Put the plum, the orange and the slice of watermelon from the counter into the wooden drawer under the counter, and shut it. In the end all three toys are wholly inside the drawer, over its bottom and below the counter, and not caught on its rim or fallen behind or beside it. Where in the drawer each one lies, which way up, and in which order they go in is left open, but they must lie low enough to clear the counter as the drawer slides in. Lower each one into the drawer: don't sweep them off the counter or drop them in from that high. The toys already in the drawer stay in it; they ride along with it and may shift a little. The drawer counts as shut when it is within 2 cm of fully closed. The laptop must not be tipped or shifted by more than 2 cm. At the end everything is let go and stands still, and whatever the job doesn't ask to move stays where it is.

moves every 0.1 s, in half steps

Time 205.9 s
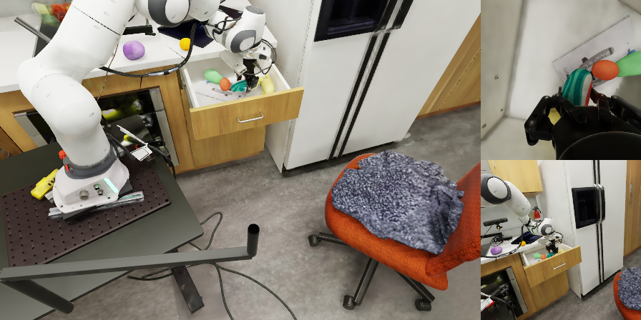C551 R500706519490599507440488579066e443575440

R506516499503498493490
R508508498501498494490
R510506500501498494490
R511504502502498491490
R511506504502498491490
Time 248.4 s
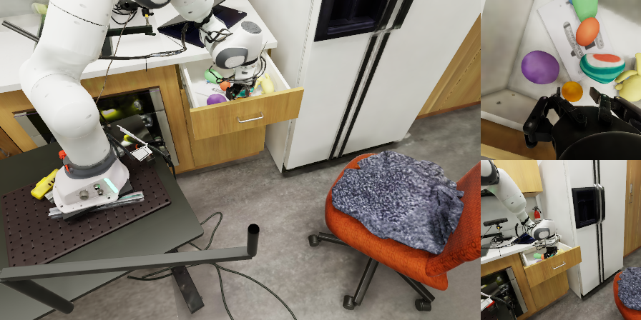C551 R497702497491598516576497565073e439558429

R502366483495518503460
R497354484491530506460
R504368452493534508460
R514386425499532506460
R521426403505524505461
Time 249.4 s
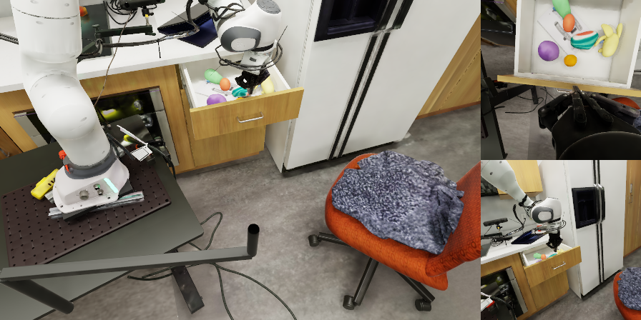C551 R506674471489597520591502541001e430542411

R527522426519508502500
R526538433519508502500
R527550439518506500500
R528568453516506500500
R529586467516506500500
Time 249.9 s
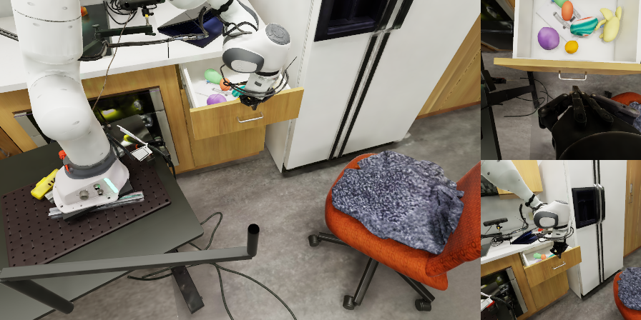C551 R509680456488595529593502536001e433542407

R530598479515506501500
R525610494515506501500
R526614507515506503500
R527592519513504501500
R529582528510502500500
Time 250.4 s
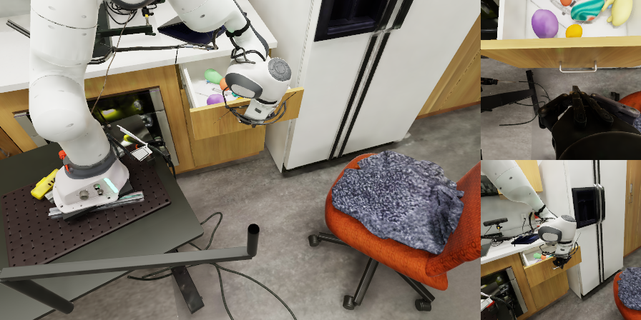C551 R509697451485593534595504532001e443550408

R528572535509502496500
R524552544509502496500
R519536549509500494500
R515522550507500494500
R515512550507500494500
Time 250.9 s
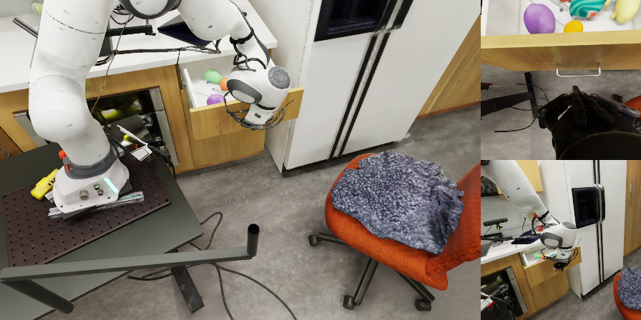C551 R509703456484592535595504532001e447554410

R513510548507500494500
R511512549505502495500
R509512549505502495500
R507514552503504495500
R506514562503504495500
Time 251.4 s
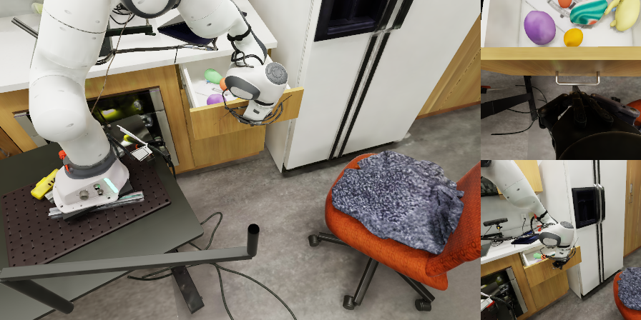C551 R508703461485592536594503533001e447555412

R500514574503504497500
R490512601503504497500
R482510623506504499500
R485510616506504499500
R482510623506502501500
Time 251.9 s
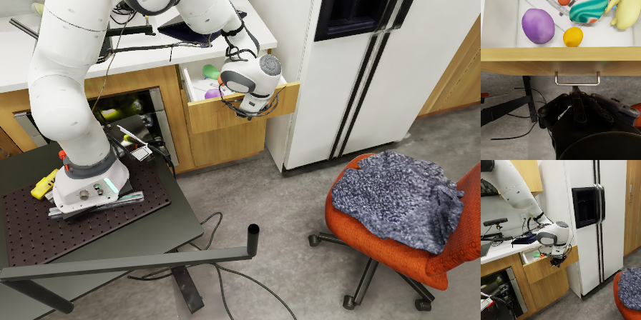C551 R505703471486593535595502532001e445555416

R481510625508502500500
R481510625506504499500
R480510630506504499500
R479510634506504499500
R477510636506504499500
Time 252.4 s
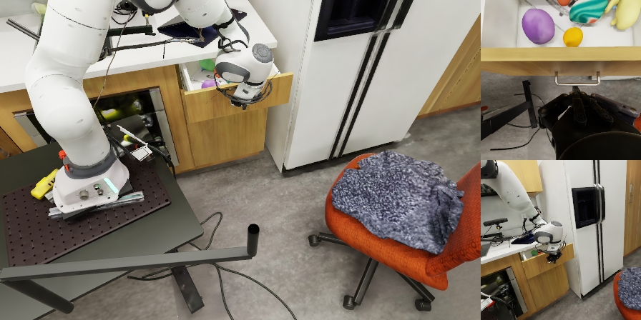C551 R500703487486593535595502532001e443557422

R477510636506502499500
R477510636506502499500
R479512634506502499500
R479512634506502499500
R479512634
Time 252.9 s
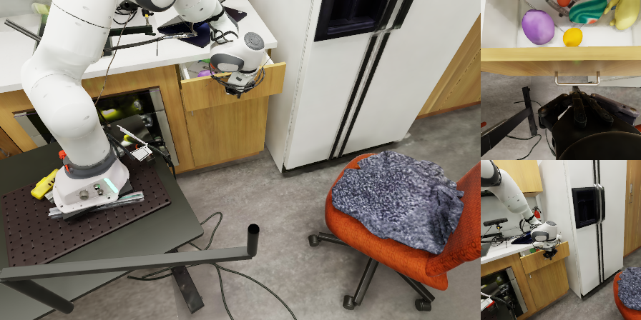C551 R494703505486592536595502532001e441561430

R478512632
R478512632
R479512634
R486512612
R488512603
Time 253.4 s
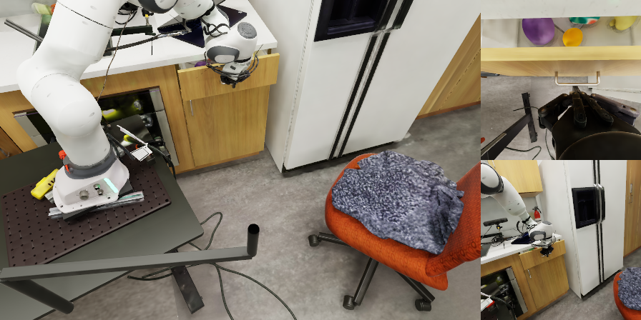C551 R488703522486592536595502532001e438565437

R492512594
R494512583
R497512579
R502512563
R503512559
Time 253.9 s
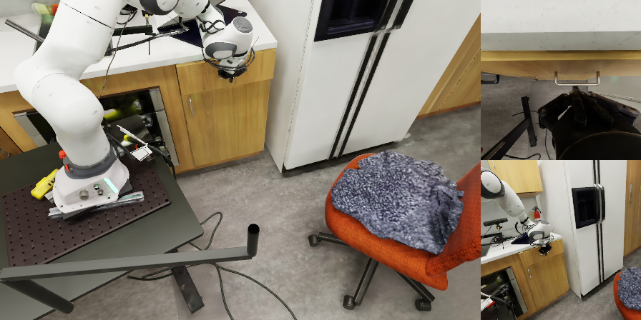C551 R485703531486592537595502532001e437568440

R502512555
R502512555
R503510549
R503510549
R501510549
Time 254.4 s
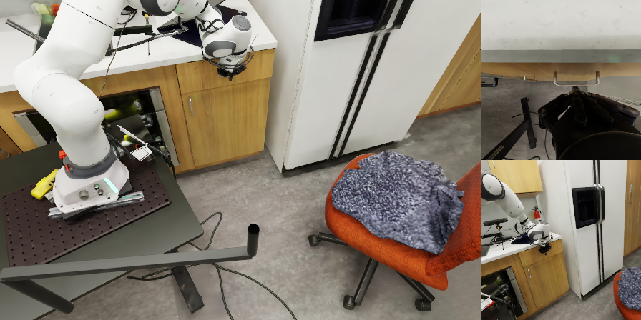C551 R485704535487592537595501532001e436570442

R501510549
R499508551
R501508549
R502508545
R503508540
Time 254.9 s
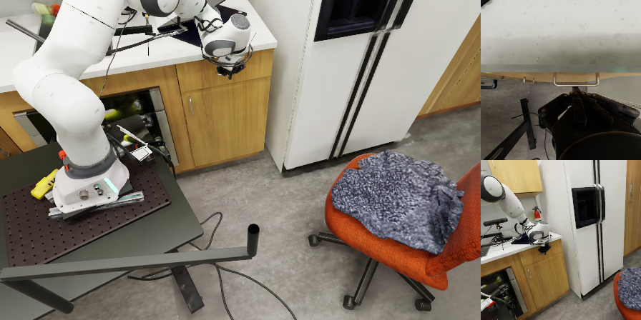C551 R484704537487592537595501531001e436571444

R504508536
R502506536
R502504534
R501500533
R498494529
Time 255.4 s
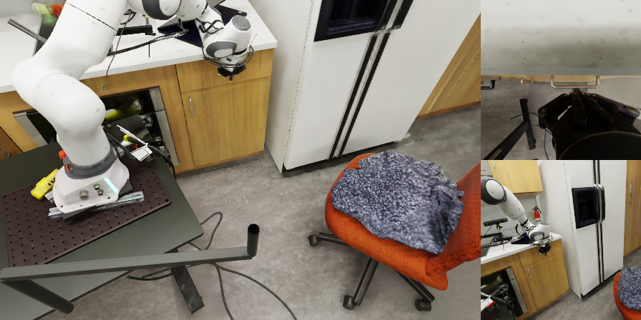C551 R485706539487592536595501532001e436574445

R497488525
R497486523
R503480495504500501540
R511474467504502501540
R516472451504500501540
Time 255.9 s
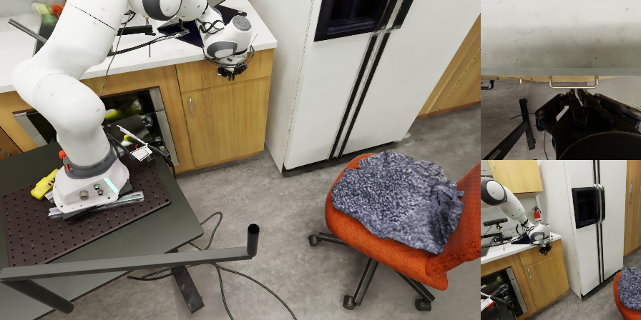C551 R486706539487592536595501531021e436574445

R518462426504500501540
R520456403502498502540
R514454388502498502540
R505458394502498502534
R501444385501496504521
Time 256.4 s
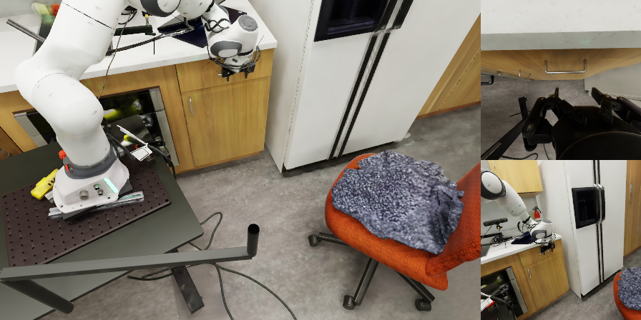C551 R492701530488592538596500529083e438569440

R501434377500496502508
R495444397
R490458416
R482476436
R479490449
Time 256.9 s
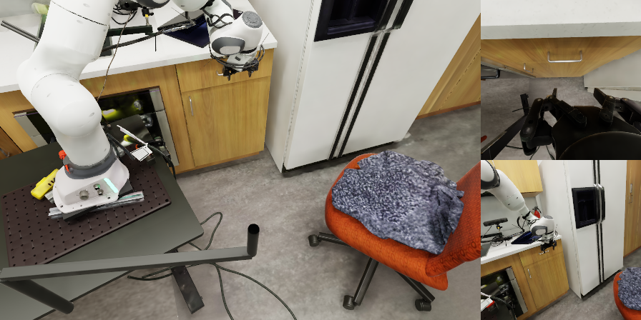C551 R495693521488592538596500529088e437561433

R480498455
R483500459
R486502464
R486504472
R488506484
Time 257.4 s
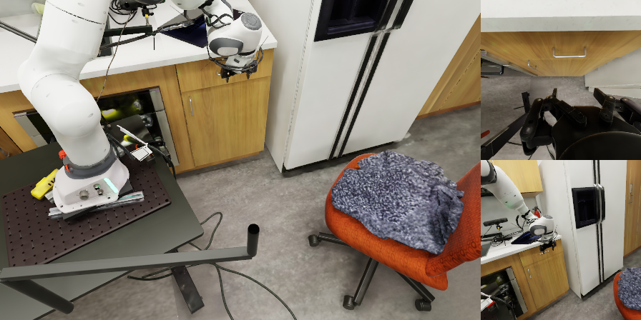C551 R493692516487592538595501531088e437558431

R493508495
R499506504
R504504507
R508504507
R507504505
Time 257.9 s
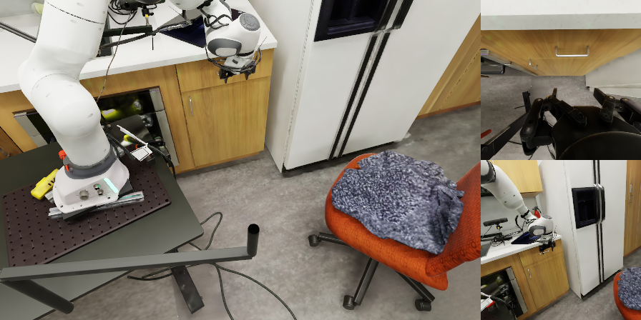C551 R491692515487592538595501531088e436557430

R507504505
R505504505
R505504505
R505504505
R505504505
R505504505
R505504505
R505504503
R503506503
R502504502
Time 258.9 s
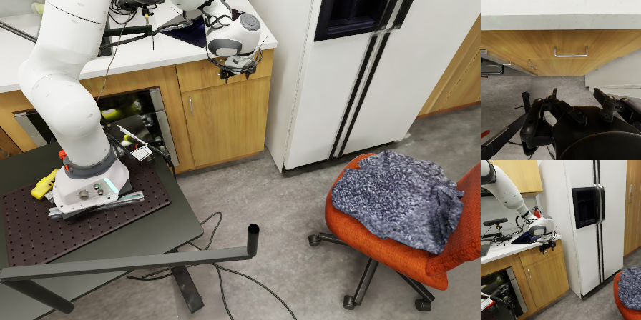C551 R492693516487592538595501531088e437558431

hold
hold
hold
hold
hold
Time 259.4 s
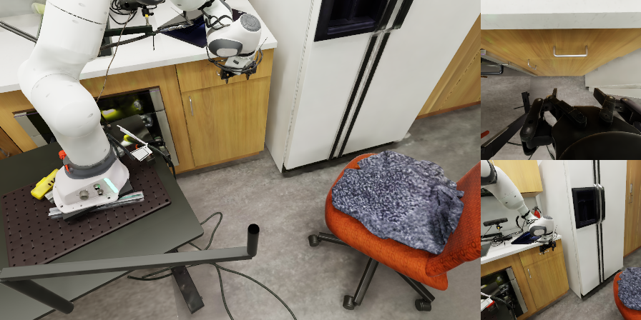C551 R492693516487592538595500531088e437558431

hold
hold
hold
hold
hold
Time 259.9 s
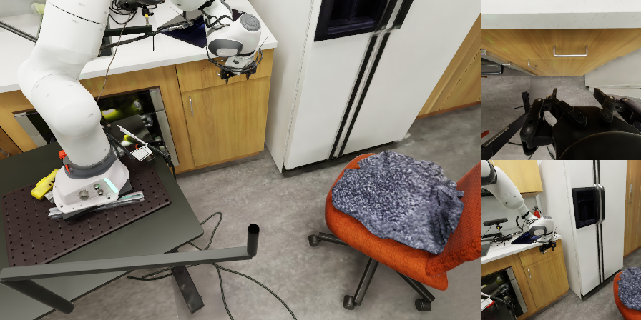C551 R492693516487592538595500531088e437558431

hold
hold
hold
hold
hold
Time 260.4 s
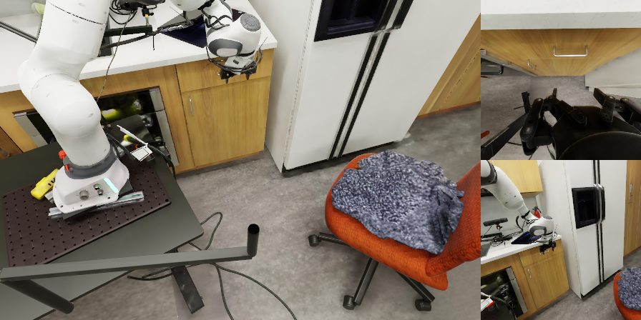C551 R492693516487592538595501531088e437558431

done
